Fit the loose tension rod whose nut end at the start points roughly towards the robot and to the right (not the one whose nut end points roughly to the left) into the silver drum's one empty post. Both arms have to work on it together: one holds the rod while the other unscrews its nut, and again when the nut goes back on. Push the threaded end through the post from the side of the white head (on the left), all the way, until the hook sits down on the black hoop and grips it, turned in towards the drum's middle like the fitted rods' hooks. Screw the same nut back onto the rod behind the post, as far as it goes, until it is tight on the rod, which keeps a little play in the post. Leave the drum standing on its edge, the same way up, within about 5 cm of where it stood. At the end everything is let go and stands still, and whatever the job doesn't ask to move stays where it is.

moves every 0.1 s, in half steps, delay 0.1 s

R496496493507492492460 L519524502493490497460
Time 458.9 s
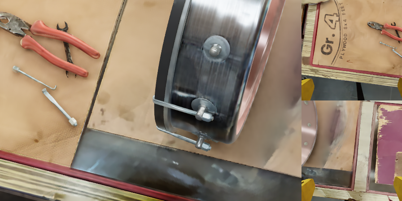C568 R578683327505590544599500488094 L402680348505587549599500488094

R491494486514484487460 L536548507489482496460
R490490482517482482460 L542558507487478495460
R488484484522478479469 L541558510487468495469
R486482491526474476478 L535556513489462496478
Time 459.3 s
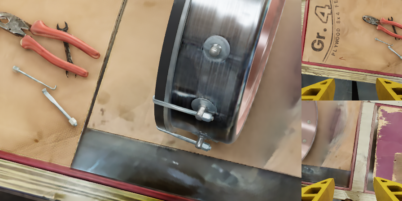C568 R577684324507588548600496492039 L409687348506590543600498491038

R485488497522474477493 L532556516489462496493
R484488499524472477500 L536562515487462497500
R482486502523472475500 L538562514485460495500
R482488502522474477500 L535558513487462497500
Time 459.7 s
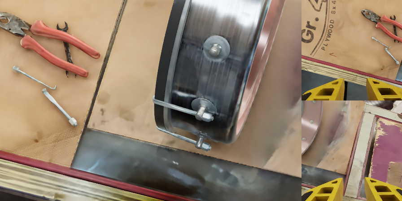C568 R574683321509582557599487504025 L417697350502593536600496506024

R478486503524472477500 L537562512485462497500
R478486505524472477500 L537564510485460497500
R479490507522474477500 L535560509487464497500
R475486507522472477500 L537564508485464497500
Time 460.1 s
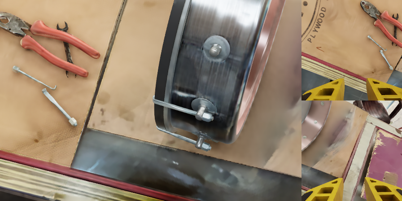C568 R570682319508575566595475517025 L425708351499596527597495522024

R475488507524472477500 L539566508485462497500
R475488507522474479500 L539562508485464499500
R475488507522472479500 L540566506483464497500
R473484510524472478500 L540568504483464497500
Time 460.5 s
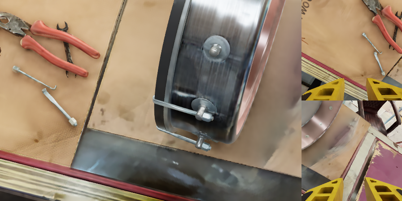C568 R565682318505568574589464527025 L433718353498598519593495537024

R473486510522472481500 L537562502483466497500
R470488511522472481500 L541566499481466496500
R470484511524472480500 L543566499481466496500
R467484509524472480500 L543560499483468496500
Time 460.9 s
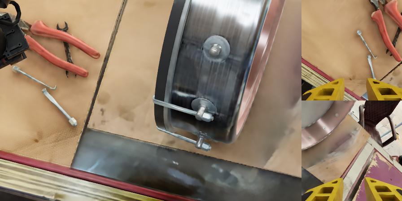C568 R561682318500561579581454536025 L440728355497599511586497550024

R480484510519482486500 L530538498487476497500
R484484512518484488500 L526526498489480496500
R486484511516486490500 L523520501491482498500
R483486508516486490500 L523522501489484498500
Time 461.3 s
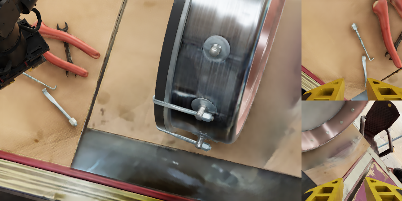C568 R558682318497557582575448540025 L444735355498600506581498558024

R483484508514488491500 L520522500489486498500
R485486507515490493500 L516518499490486500500
R490488508513492493500 L514512497492488500500
R491488506513492495500 L514510497492490500500
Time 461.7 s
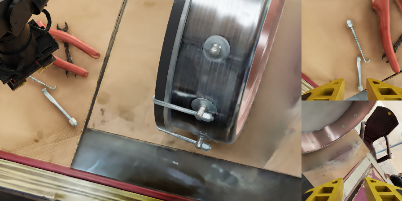C568 R555681318493554584571443542025 L447739356499600503577499564024

R491486506511492496500 L513512495492490500500
R489486506511492496500 L512514497492492500500
R491488508511494496500 L509510496492492502500
R491490508509494496500 L505504495494494501500
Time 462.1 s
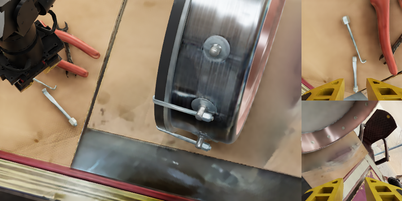C568 R554681318492553585568441543025 L449741356500600501575499566024

R497488507510498498500 L503500495494496501500
R497488507508498498500 L501498494495498503500
R497488505508498498500 L499498494495498503500
R497490505508498498500 L498498492495498503500
